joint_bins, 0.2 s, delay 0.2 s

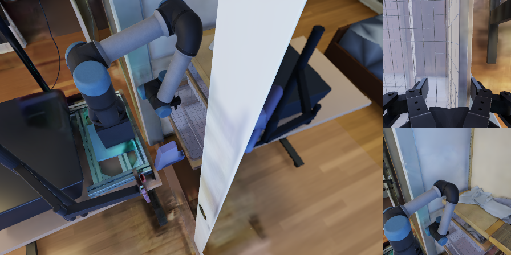R joints -175 -10 127 -209 -90 97, 333 165 -348, 3 0 -100, -100 3 -3, 55. Camera 42 -695 832, 25 49 -84, 90 -43 2

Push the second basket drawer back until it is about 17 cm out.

128 126 131 125 128 128 190
